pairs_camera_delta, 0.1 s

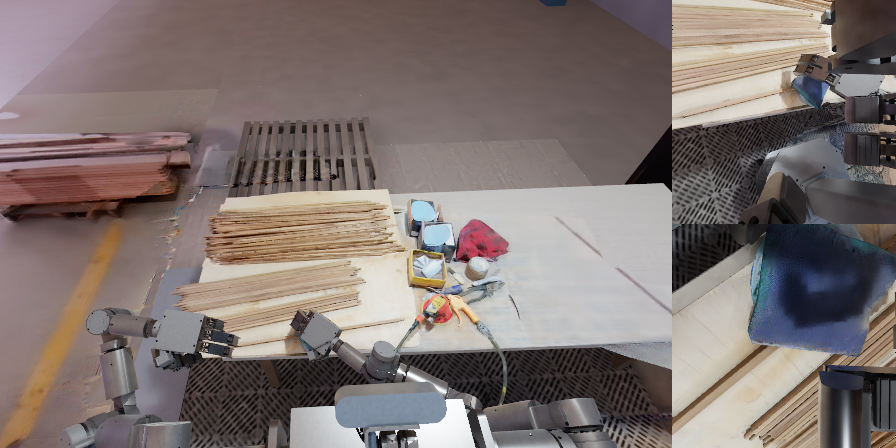R -65 393 1254, 9 45 89, 40 80 -45, 121, tips -60 -29 152, -101 -167 146, -75 -186 143, -6 -90 63. L -333 345 965, 10 65 76, 95 -29 13, 45, tips -57 82 129, -63 133 123, -41 159 128, -11 105 33. Camera 1239, -1 -67 -74

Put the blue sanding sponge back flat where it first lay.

R: position x=+1 y=-8 z=-9 rotation rx=+0.5 ry=-0.1 rz=-0.1 grip=+2 index index_x=+0 index_y=+1 index_z=+0 middle middle_x=+0 middle_y=+1 middle_z=+0 ring ring_x=+0 ring_y=+0 ring_z=+0 | L: position x=+0 y=+0 z=+0 grip=+3 thumb thumb_x=+0 thumb_y=+1 thumb_z=-1 index index_x=+0 index_y=-1 index_z=+0 middle middle_x=+0 middle_y=-1 middle_z=+0 ring ring_x=+0 ring_y=+0 ring_z=+0
